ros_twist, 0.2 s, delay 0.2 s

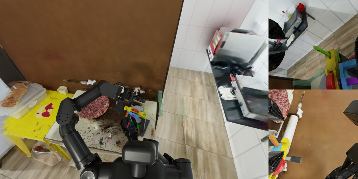R 378 87 332, 93 36 -8, 36 -93 7, 64. L 479 -31 447, 25 -73 -64, 70 59 -40, 25. Camera -121 26 1207, 68 1 -73, 4 -100 2

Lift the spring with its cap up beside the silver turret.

right_twist: {linear: {x: -0.013, y: 0.078, z: -0.111}, angular: {x: -0.03, y: 0.11, z: 0.58}}
right_gripper: {position: 0.064}
left_twist: {linear: {x: 0.000, y: 0.000, z: 0.000}, angular: {x: 0.00, y: 0.00, z: 0.00}}
left_gripper: {position: 0.026}
